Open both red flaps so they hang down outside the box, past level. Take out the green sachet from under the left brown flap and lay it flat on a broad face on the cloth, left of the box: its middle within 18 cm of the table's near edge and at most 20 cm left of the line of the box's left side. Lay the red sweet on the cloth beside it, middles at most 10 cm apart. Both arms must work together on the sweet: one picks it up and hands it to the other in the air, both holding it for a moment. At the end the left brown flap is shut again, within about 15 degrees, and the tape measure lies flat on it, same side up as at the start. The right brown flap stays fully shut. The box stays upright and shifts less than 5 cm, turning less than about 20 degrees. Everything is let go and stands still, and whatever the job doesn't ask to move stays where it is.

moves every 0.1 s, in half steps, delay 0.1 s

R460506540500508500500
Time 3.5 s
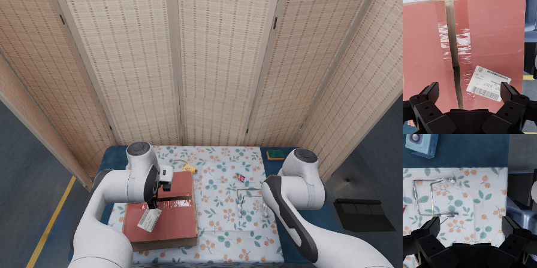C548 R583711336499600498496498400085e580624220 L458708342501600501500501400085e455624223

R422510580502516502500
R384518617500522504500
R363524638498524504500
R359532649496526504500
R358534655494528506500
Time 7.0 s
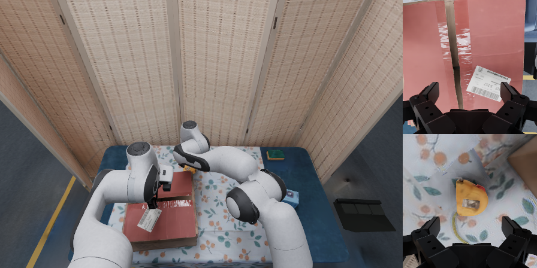C548 R485758423493600505442500419085e551662322 L458708342501600501500501400085e455624223

R502496500
R502496498
R502498496
R502498496
R502498496
R502498496
R502498496
R502498496
R502498496
R502498496
R502498496
R502498496
R502498496
R502528494
R504558490
R504584490500498500500
R504580494
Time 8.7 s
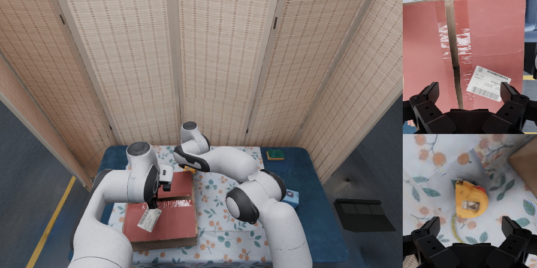C548 R485761422493600505442500419085e550662322 L458708342501600501500501400085e455624223

R502580500
R500570504
R498562506
R498552506
R496546506
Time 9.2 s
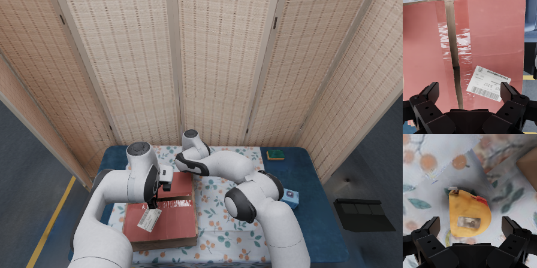C548 R486773420493600504442499419085e550667324 L458708342501600501500501400085e455624223

R496540508
R496534508
R496532510
R494530510
R494530510
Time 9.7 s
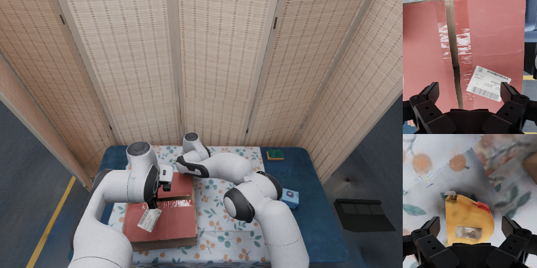C548 R487779420493600504442499419085e550669325 L458708342501600501500501400085e455624223

R494532510
R493526512
R493520512
R493514512
R493512514
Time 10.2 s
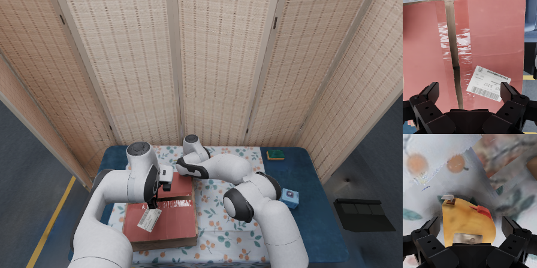C548 R487782420493600504442499419085e549671326 L458708342501600501500501400085e455624223

R493510514
R493510514
R491510512502496500465
R494508510502496500465
R496506508500498500469
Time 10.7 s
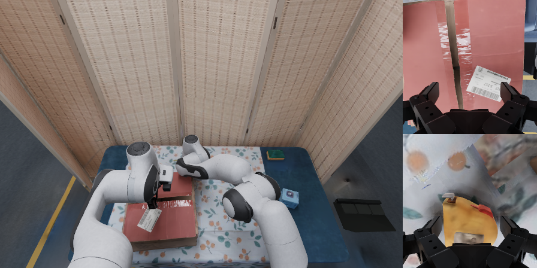C548 R486782421493600505442500418076e549671326 L458708342501600501500501400085e455624223

R498502506500498500478
R500502504500498500487
R502502500498498500487
R502502500498500500487
R504502498
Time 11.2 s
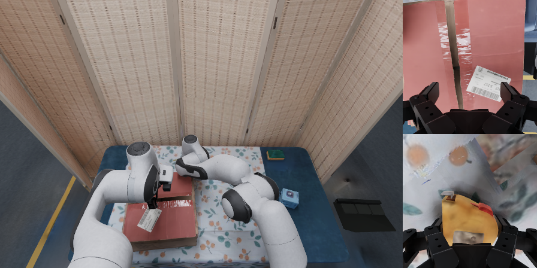C548 R485783422493600505443501418063e548673326 L458708342501600501500501400085e455624223

R504502498
R504502498
R504502498
R504502498
R502502498
R502502496
R502502496
R502502496
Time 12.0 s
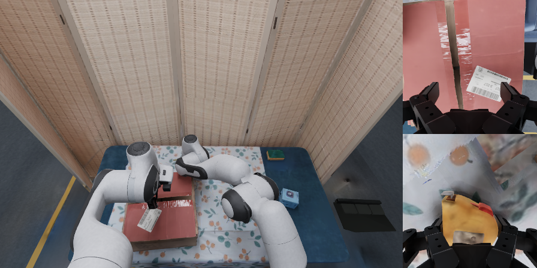C548 R486783422493600505443500418063e548673326 L458708342501600501500501400085e455624223

R502502496
R502502496
R502502496
R502468502
R502434510
R505402516
R505374520
R541360522
R577358520
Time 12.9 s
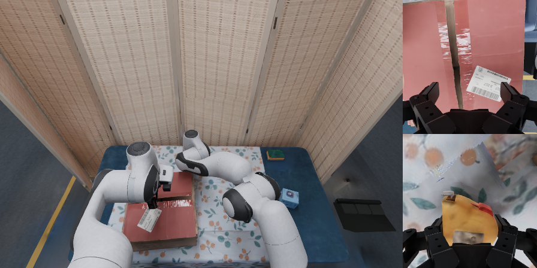C548 R488775425494600504442500418063e550671326 L458708342501600501500501400085e455624223

R623372516
R656390508
R675408480
R680418457
R672430420 L523518521504498500500
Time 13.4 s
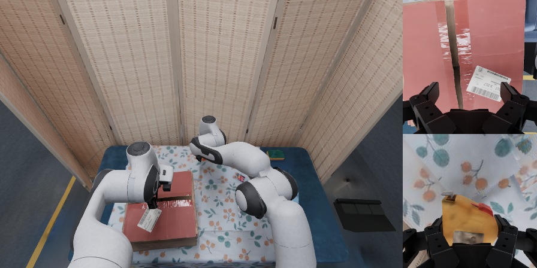C548 R512758433493600505442500419063e561659324 L458708342501600501500501400085e455624224

R661436394 L546534544510494500500
R647446363 L567552563512490503500
R638456340506496500490 L583566568512488501500
R631462324506496500490 L589574570512488501500
R629468314506498500490 L589574572512488499500
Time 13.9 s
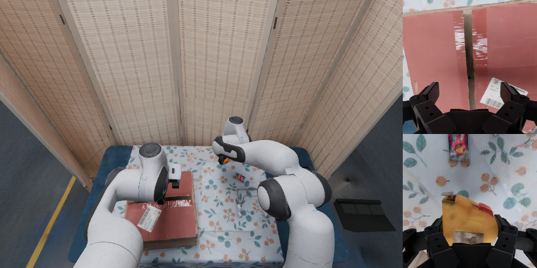C548 R542752420493600502442498418063e574641313 L466713351499600509503509400085e456621230

R629470310506498500490 L587572572512488499500
R629472310506498498490 L585570572512486499500
R591472352508498498490 L562552553508490498500
R551474396508500498490 L538532534504492498500
R515476437510498498490 L515514521
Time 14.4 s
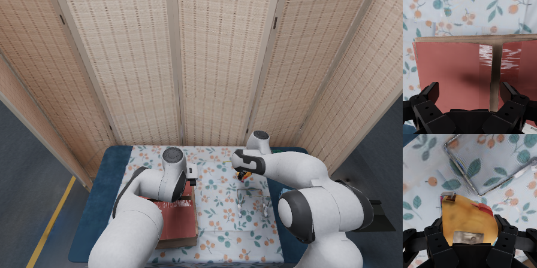C548 R565751395492600501443496418063e580627295 L479724362498599517508517402085e459617244

R496480462508498498490 L505502512
R493484472508498498490 L502500508
R493486476508498498490 L502500508
R493488476 L500502506
R497492476 L500504504
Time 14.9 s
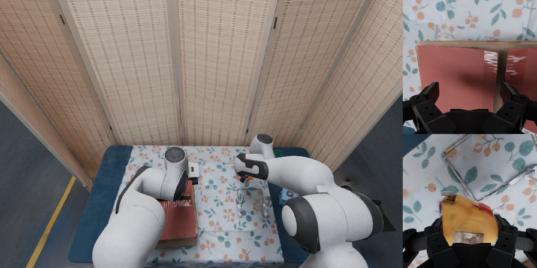C548 R566749391492600504443499418063e580624290 L481725364498598517510517402085e460617246

R499496482 L500504502
R500500490
R502504498
R500506504
R500504506
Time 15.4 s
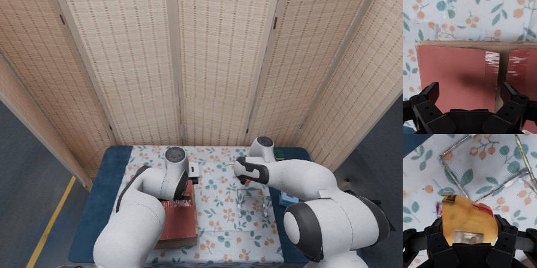C548 R566748388493600505443501418063e579622286 L481726364498598517511517402085e460617247

R500504506
R500504506
R500504506
R500504506
R500504506
R500504506
R500502506
R500502508
R500500506
R500500504
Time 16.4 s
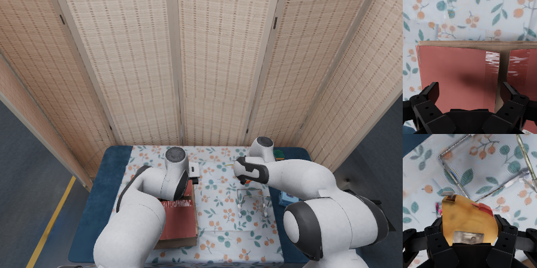C548 R566748388493600505443500418063e580622286 L481726364498598517510517402085e460617247

R502498502
hold
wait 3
L500516500
L500534500
L500552500
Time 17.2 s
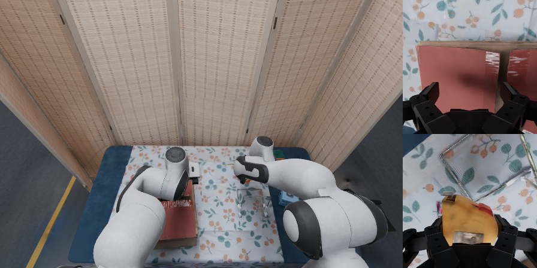C548 R565748389493600506443500418063e580622287 L481726364498598517510518402085e460617248

L498566498
L496554498
L496536498
L496518500
L496508500
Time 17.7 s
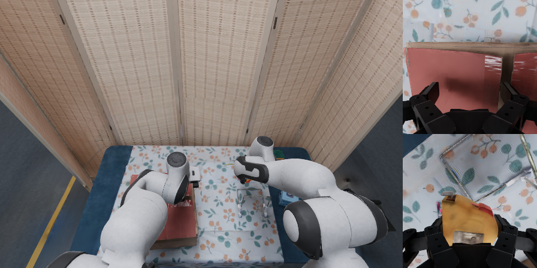C548 R566748389493600506443500418063e580622287 L481734364498599517510517402085e460616253

L492504510
L487502519
L483502527
L482502535
L484500541
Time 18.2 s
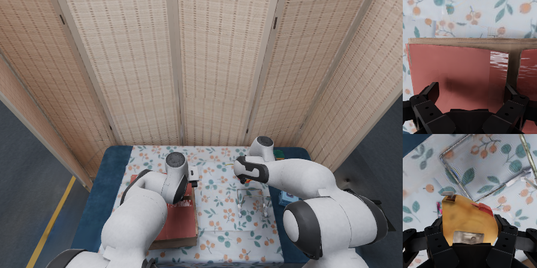C548 R566748389493600505443500418063e580622287 L479734366497598518511518402085e460616254

L484498547
L486496545
L486494541
L488494535
L489494529
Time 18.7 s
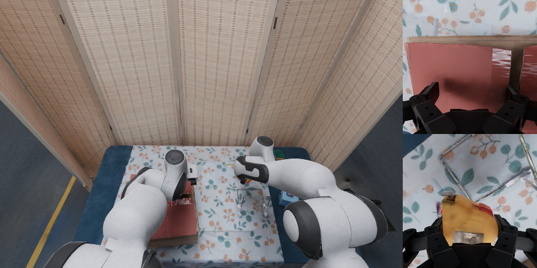C548 R566748389493600505443500418063e580622287 L478735369497598517512517402085e460616257

L491492528
L491492528
L491492528
L491492528
L486492535
L482492543
L482492543
L484494539
L486494533
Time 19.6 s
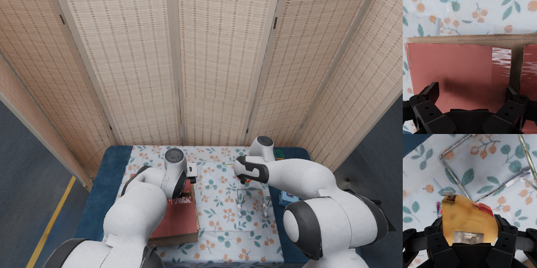C548 R566748389493600505443500418063e580622287 L478735370497598517512517402085e460616259

L487492529
L487492527
L487490527
L487490527
L487490527
L493488520514502501500
L497484512528500503500
L502480500540498504500
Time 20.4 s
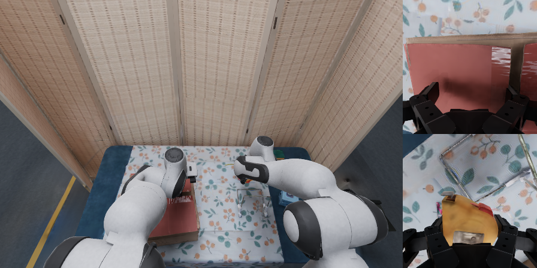C548 R566748389493600505443500418063e580622287 L478735372497598519512519403085e460616259

L507476486544496504500
L511474475546494504500
L508474464546494506500
L499478472532494506500
L489484481518494505500
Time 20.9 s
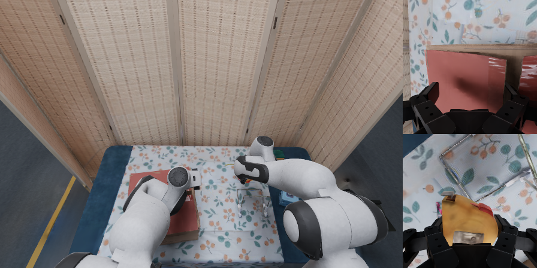C548 R566748389493600505443500418063e580622287 L481732372495589545512545412085e464617252

L486490491506496504500
L486494501
L485476513
L485454521
L486430539498498500500
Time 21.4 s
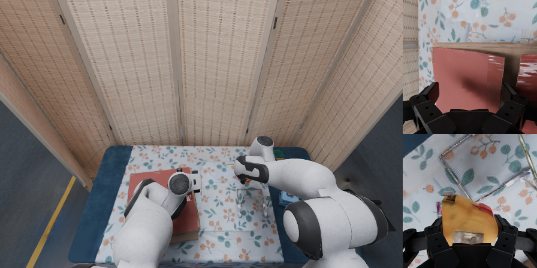C548 R566748389493600505443500418063e580622287 L480730372493587549513550414085e466617248

L484414551492500502500
L485404569484500499500
L486400579478502499500
L489414594468504494500
L491430606458504492500
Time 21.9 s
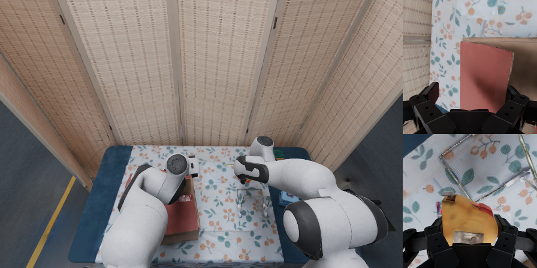C548 R566748389493600505443500418063e580622287 L476715382491588546515547413085e463617249

L494452618458506490500
L496468630460506490500
L497486636470506491500
L497498640478506491500
L495518638484506493500
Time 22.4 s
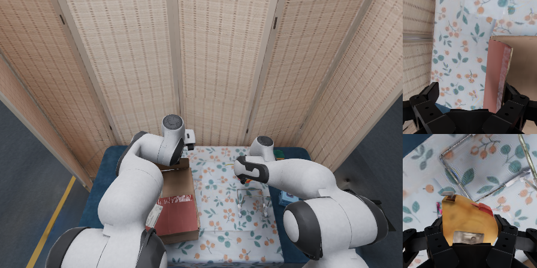C548 R566748389493600505443500418063e580622287 L473705401492595531517532407085e460617268

L492532634488506495500
L488556622490508498500
L484572613490508500500
L485588601492508500500
L485596593494506500500
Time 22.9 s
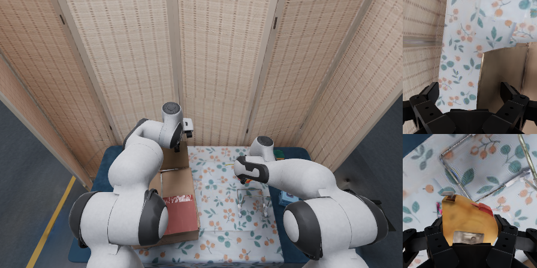C548 R566748389493600505443500418063e580622287 L471713422495596527518528406085e457623290

L491570570496506500500
L494540548498506502500
L509506478492506500500
L520484415486506499500
L531476361478506499500
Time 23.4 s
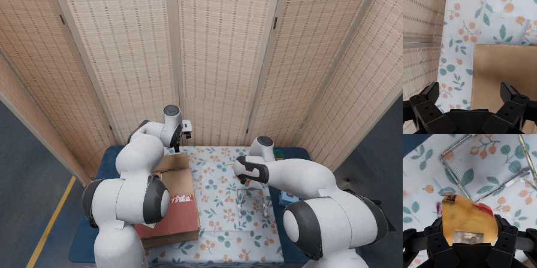C548 R566748389493600505443500418063e580622287 L470726429496597524518525405085e456628301

L537472320472506497500
L540472298470504495500
L536472290468504494500
L534482289466504492500
L534492295464506490500
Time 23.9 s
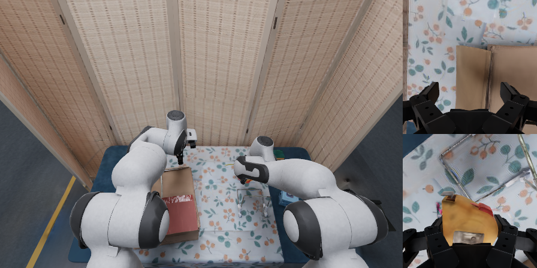C548 R566748389493600505443500418063e580622287 L477723403497599510518510402085e458621287

L533504311457506488500
L532514327447506487500
L534522343441506485500
L539528356437504483500
L543532364435504481500
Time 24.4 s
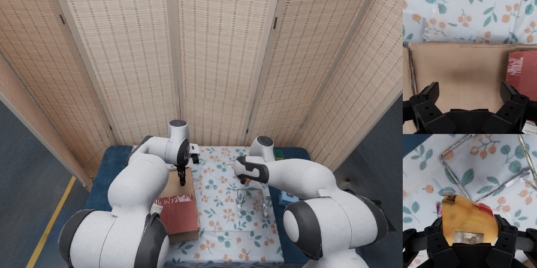C548 R566748389493600505443500418063e580622287 L481726372499598481518481403085e460618275

L544534368433504479500
L539524408451506482500
L531510447471506483500
L525496477485506485500
L523486487491504486500
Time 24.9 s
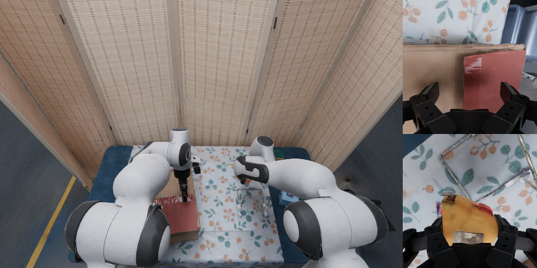C548 R566748389493600505443500418063e580622287 L485733354503589454518454413085e460619280

L521482489493504488500
L520482491493504488500
L516484495494504490500
L510488498496502494500
L504494500
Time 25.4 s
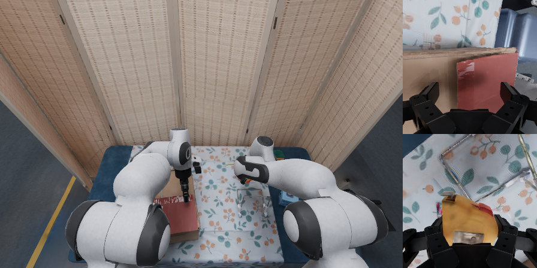C548 R566748389493600505443500418063e580622287 L487731353507587451514451414085e460619281

hold
hold
hold
hold
hold
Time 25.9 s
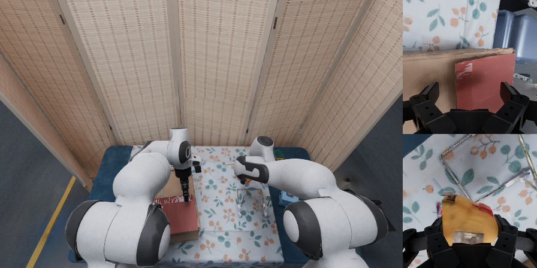C548 R566748389493600505443500418063e580622287 L487731353508586450513450415085e460619281

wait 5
L505512486
L511524473502496500500
L514524453
L515522439
L508514450
L502506464508498502500
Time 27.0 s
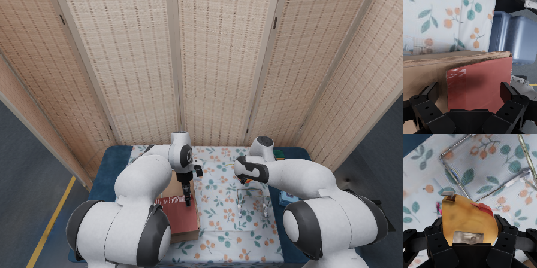C548 R566748389493600505443500418063e580622287 L489733348509585448513447416085e460619280

L499480474508498502500
L499458478508496502500
L501440472508496502500
L502428464506498502500
L505414444506498504500
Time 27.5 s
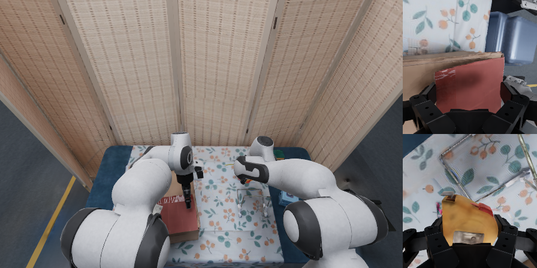C548 R566748389493600505443500418063e580622287 L490729345509586449513449415085e460618273

L507406428508496504500
L510406410510496504500
L511412398514496507500
L510426384516496507500
L510438376516494507500
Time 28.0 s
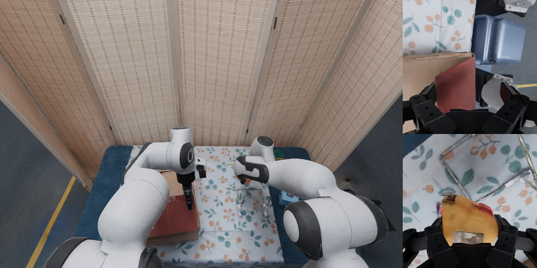C548 R566748389493600505443500418063e580622287 L493712335509587452512451414085e460617256

L510458368518494507500
L509474364518494507500
L509496362518492509500
L507512360518492509500
L506538366518492509500
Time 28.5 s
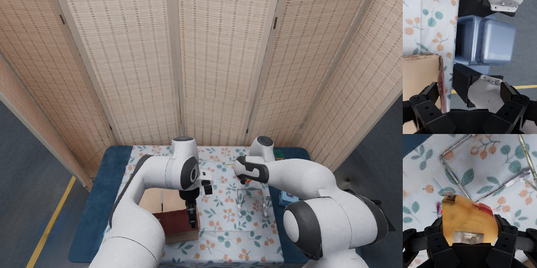C548 R566748389493600505443500418063e580622287 L497702314507590458511457410085e458622230

L504556370518492507500
L502576380516492507500
L497590390514490507500
L492574426512490507500
L488556461512490505500
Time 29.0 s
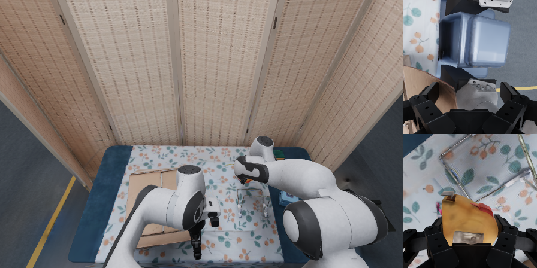C548 R566748389493600505443500418063e580622287 L501709292506592461511461409085e452632209

L458536542514512503500
L431526607514534501500
L405524652512556501500
L391520675508568502500
L391516685504574502500
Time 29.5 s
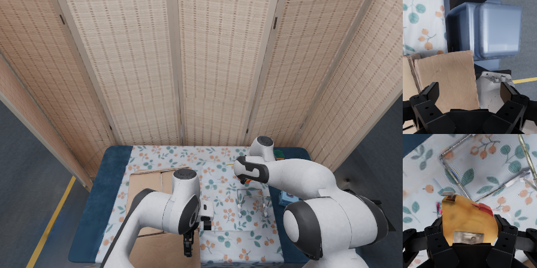C548 R566748389493600505443500418063e580622287 L492713300501595468494468405085e451632210

L395514687504576504500
L397512689504578504500
L399512687504580504500
L399512687504582504500
L397512685504582502500
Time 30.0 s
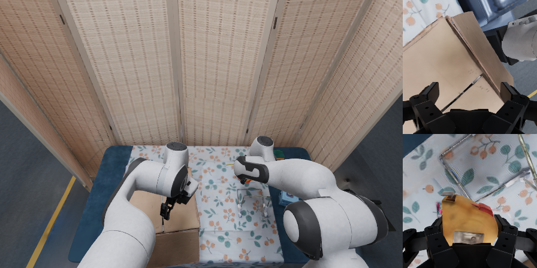C548 R566748389493600505443500418063e580622287 L474715332488596475450473418085e455620236

L401518681504584502500
L403524678506586502500
L412534658504574504500
L423540640502560504500
L434552625502554504500
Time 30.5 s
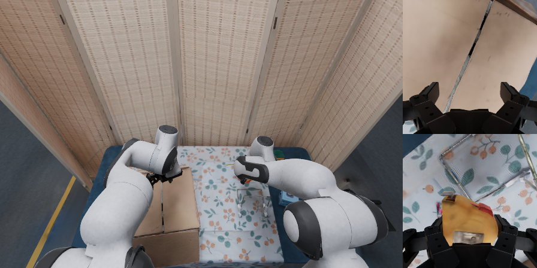C548 R566748389493600505443500418063e580622287 L457718362480597486417476450085e456616259

L438562619502552504500
L440572613502552504500
L441576609502552504500
L456556580502538504500
L471532553502524504500
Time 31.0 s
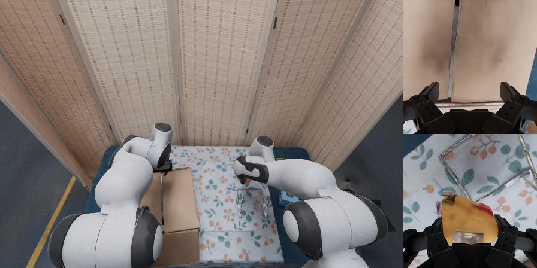C548 R566748389493600505443500418063e580622287 L447730381477597492406476476085e456618276

L486510531504514504500
L493496520506510504500
L493492514506508504500
L493494512504506504500
L496496508504506504500
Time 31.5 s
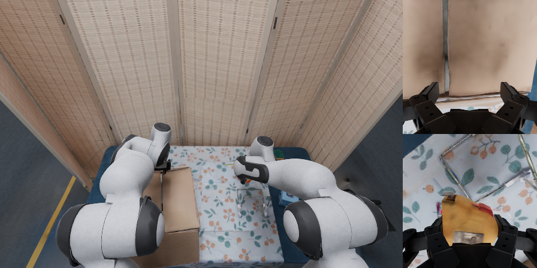C548 R566748389493600505443500418063e580622287 L445733385476597494405475482085e456620282

L498498504
hold
hold
L498502496
L498502496
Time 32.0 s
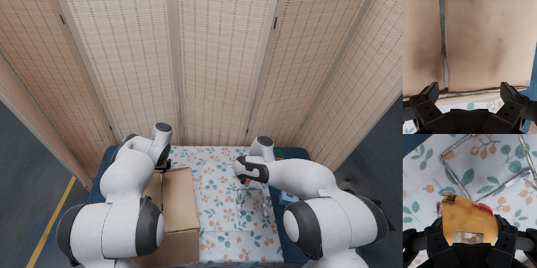C548 R566748389493600505443500418063e580622287 L444732387474597496405474484085e456620282

L498502494
L500502494
L500502496
L502500496
hold
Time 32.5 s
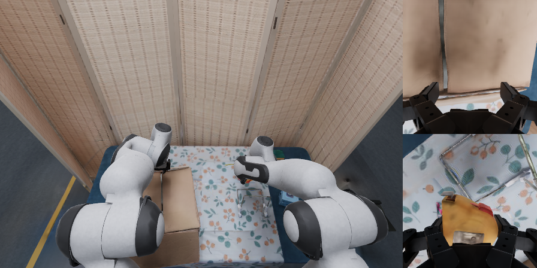C548 R566748389493600505443500418063e580622287 L444733386474597496405474484085e456620282

hold
hold
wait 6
L500512502
L500522502
L500532504
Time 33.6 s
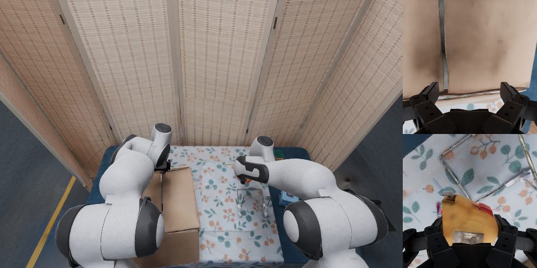C548 R566748389493600505443500418063e580622287 L444733386474597496405474484085e456619281

L498538506
L498544510
L497546512
L495536512
L495526512
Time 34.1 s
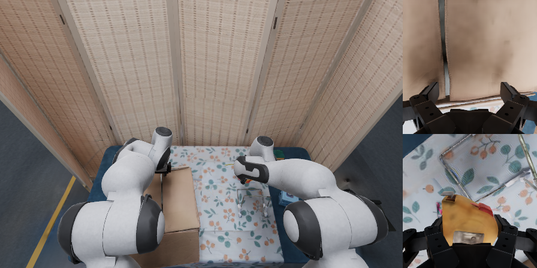C548 R566748389493600505443500418063e580622287 L445738386475597496404475486085e456620283

L496516510
L496514510
L486514507
L476512507
L468512504
L460512502
L466512502
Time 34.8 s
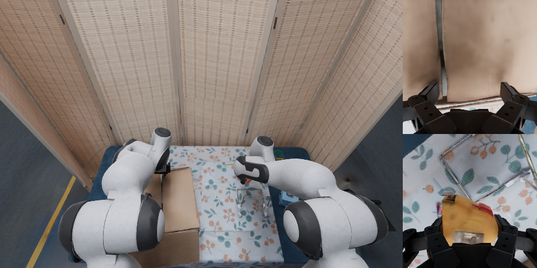C548 R566748389493600505443500418063e580622287 L443739386475597497404475485085e456620284

L474512501
L484504501496502508500
L492492502495502516500
L498480504495502522500
L500472502493498528500
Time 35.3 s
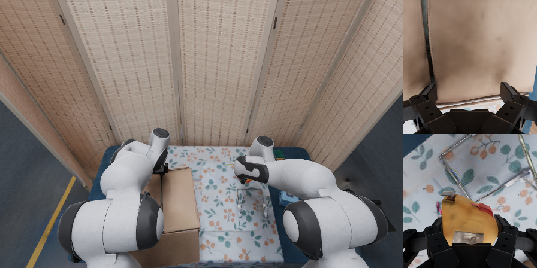C548 R566748389493600505443500418063e580622287 L440739386471596497405471486085e455620284

L500460502492496532500
L498450502490494534500
L494438502492494536500
L492428502492494536500
L476414499493494526500
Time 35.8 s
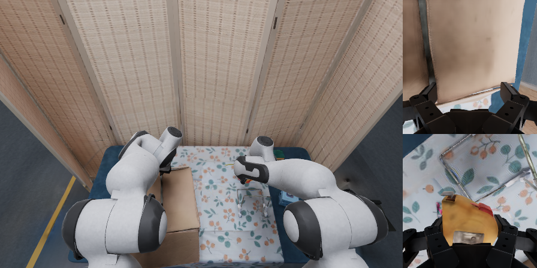C548 R566748389493600505443500418063e580622287 L440732386454589495412454488085e457620284

L460400496495494518500
L440396493498494500500
L427394486501496488500
L415404480499498476500
L413414474500498468500
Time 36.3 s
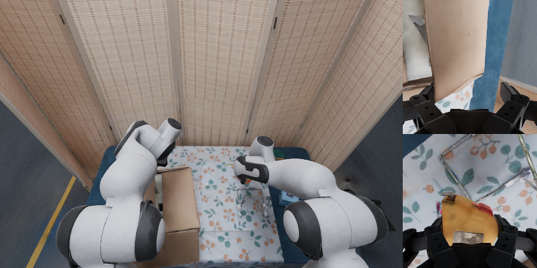C548 R566748389493600505443500418063e580622287 L432717387449586495415449486085e456619279

L413430474500498458500
L415444478502500452500
L425460484504502456500
L434472491504502462500
L448482495504504468500
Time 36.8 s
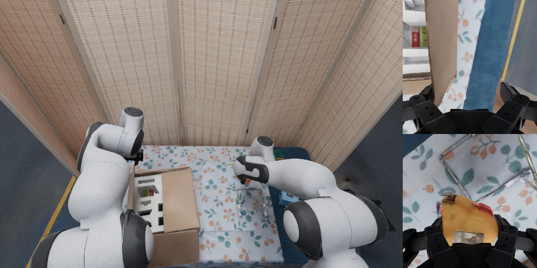C548 R566748389493600505443500418063e580622287 L413706381469595495407469483085e452617270

L458486500503504472500
L478490505503504478500
L494492508501504484500
L506494510500504490500
L513494513500504492500
